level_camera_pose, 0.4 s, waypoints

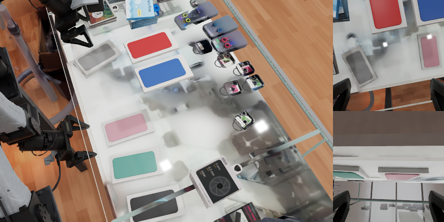R -243 822 326, 74 62 24, -33 3 94, 98. L -219 588 562, 41 91 7, 20 -2 -98, 97. Camera 874, 0 89 46, 100 0 0
R439706331574562524467503594098 L445647390541591507520498402097

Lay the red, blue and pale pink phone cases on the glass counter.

R438704333574562526465501594098 L437642386551586506513499401098
